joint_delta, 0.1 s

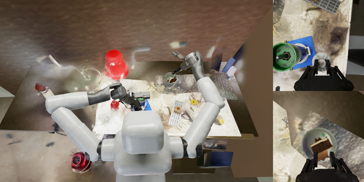R joints 95 39 -91 -50 47 64 48, 622 -306 181, 32 19 -93, 51 -86 0, 29. L joints -118 42 111 -121 -89 45 -20, 309 -8 194, 4 -50 -86, -100 -5 -1, 19. Camera -124 25 1135, 52 -1 -86, -3 -100 -1

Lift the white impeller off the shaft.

R500500500500500500500501 L535500531483553461499481
